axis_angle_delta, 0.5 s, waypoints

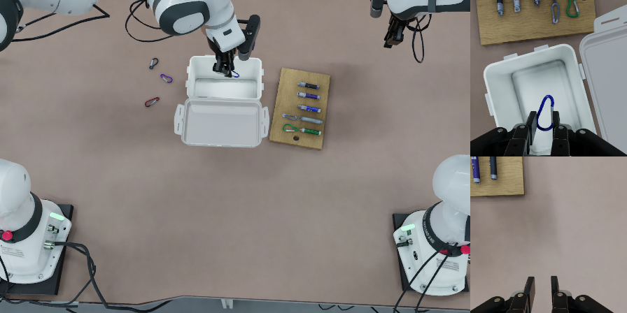R 547 -444 159, 0 0 -100, 98 -17 0, 23. L 433 22 152, -3 -14 -99, -96 27 -1, 23. Camera -271 -11 1123, 41 1 -91, 3 -100 1

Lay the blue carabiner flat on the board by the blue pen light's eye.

right position: 0.0 0.0 0.0; rotation: -0.65 -0.72 -0.23 0.1; gripper: 2.3
left position: -1.7 -12.0 -1.9; rotation: -0.01 0.07 1.00 7.8; gripper: 0.0
